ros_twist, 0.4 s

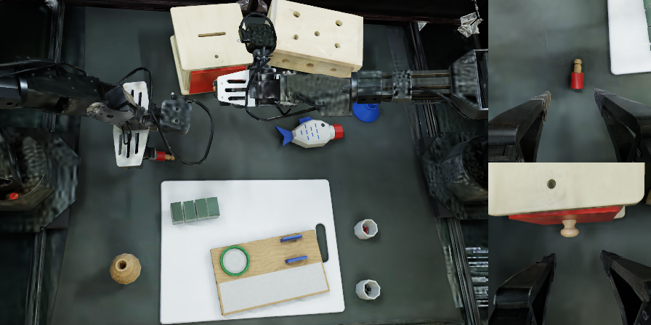R 164 68 90, 45 27 -85, 16 -96 -23, 47. L 59 224 76, 3 -41 -91, -100 5 -6, 45. Camera -252 200 863, 32 -18 -93, -6 -98 17

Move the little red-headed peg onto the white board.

right_twist: {linear: {x: -0.001, y: -0.001, z: -0.001}, angular: {x: 0.01, y: 0.00, z: 0.00}}
right_gripper: {position: 0.046}
left_twist: {linear: {x: -0.004, y: 0.015, z: -0.023}, angular: {x: 0.24, y: 0.06, z: -0.05}}
left_gripper: {position: 0.044}
